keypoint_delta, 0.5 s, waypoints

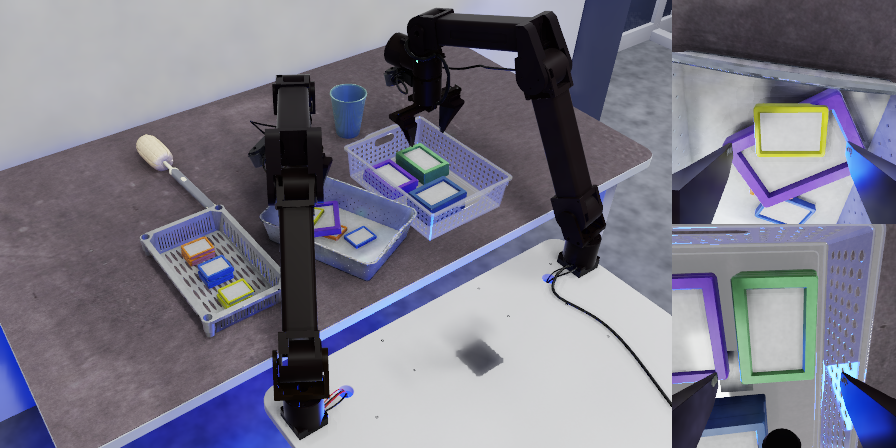R 191 851 1322, 7 100 3, 84 -8 54, 80. L -52 902 1154, 12 99 -7, 39 2 92, 74. Camera 955, 0 64 77, 100 0 0

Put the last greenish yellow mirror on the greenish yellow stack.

R478496482497500497504498502 L499524501498499492506501512
